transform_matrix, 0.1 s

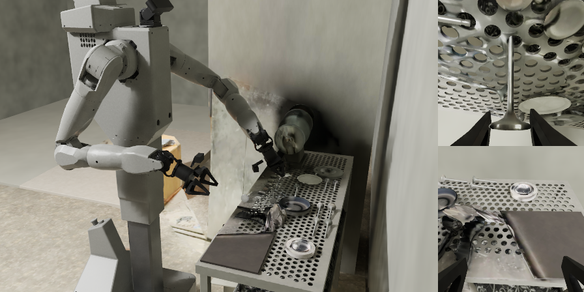R 438 -253 172, 92 -2 -39, -2 -100 0, 89. L 637 168 83, 47 20 -86, -41 91 -1, 36. Base. Head 0 52. Camera 891 -1571 849, -29 90 -34, 95 30 0
right matrix: 0.393 -0.022 0.919 0.438 -0.009 -1.000 -0.020 -0.253 0.919 0.000 -0.393 0.172; gripper: 0.089
left matrix: -0.786 -0.407 0.465 0.637 -0.355 0.913 0.201 0.168 -0.507 -0.007 -0.862 0.083; gripper: 0.036
base: 0.000 0.000 0.000
head: 0.000 0.908

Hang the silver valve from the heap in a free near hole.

right matrix: 0.393 -0.022 0.919 0.439 -0.009 -1.000 -0.020 -0.253 0.920 0.000 -0.393 0.172
left matrix: -0.810 -0.400 0.429 0.631 -0.354 0.916 0.186 0.166 -0.468 -0.002 -0.884 0.077; gripper: 0.031
